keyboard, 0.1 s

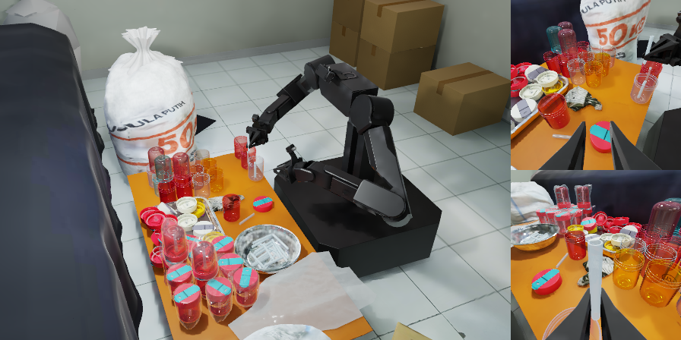R -29 1097 1794, -45 18 -88, -89 3 46, 9. L 87 1032 1513, -76 32 56, 60 0 80, 24. Camera 1268, 0 56 83, 100 0 0

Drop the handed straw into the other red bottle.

R> a3 f1 w14 e1 x2
